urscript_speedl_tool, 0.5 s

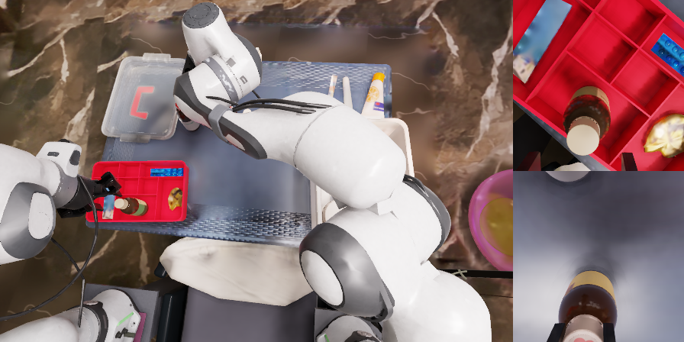R -115 736 387, 0 100 0, 17 0 98, 27. L -410 668 96, 0 100 0, 79 0 62, 55. Camera 862, -4 97 25, 100 4 0

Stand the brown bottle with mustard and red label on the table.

speedl(in_tool([0.000, 0.000, 0.000, 0.00, 0.00, 0.00]), a=5) # right
rq_move(255) # right
speedl(in_tool([0.000, -0.001, 0.000, 0.00, 0.00, 0.00]), a=5) # left
rq_move(95) # left
